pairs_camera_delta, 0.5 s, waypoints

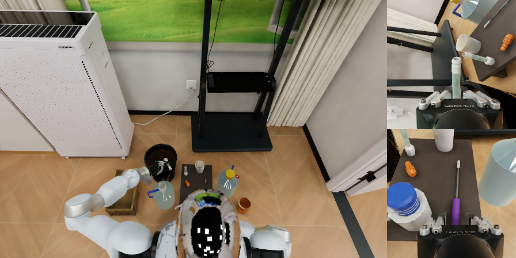R 75 496 1391, -1 4 100, 100 2 1, 39. L -168 230 1394, 64 -18 74, -17 91 37, 15. Camera 1549, 2 -63 -78

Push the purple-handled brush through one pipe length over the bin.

R: position x=+0 y=-1 z=+10 rotation rx=+0.2 ry=+0.1 rz=+0.3 grip=+1 | L: position x=+0 y=+0 z=+0 rotation rx=+0.0 ry=-0.1 rz=+0.0 grip=-15
